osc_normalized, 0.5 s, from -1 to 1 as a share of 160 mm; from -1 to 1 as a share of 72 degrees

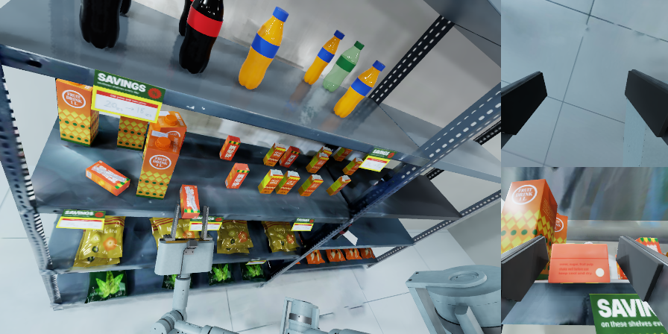R 622 -342 26, 70 -26 67, -35 -94 0, 75. L 317 418 -361, 24 3 -97, 0 -100 -3, 88. Base. Head -42 52. Camera 333 -26 614, 42 -66 -62, -52 -74 43

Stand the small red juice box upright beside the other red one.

[-0.002, 0.001, -0.002, 0.000, -0.002, 0.001, -0.44, 0.000, 0.000, 0.000, 0.000, 0.000, 0.000, -0.97, 0.000, 0.000, 0.000, 0.000, 0.000]
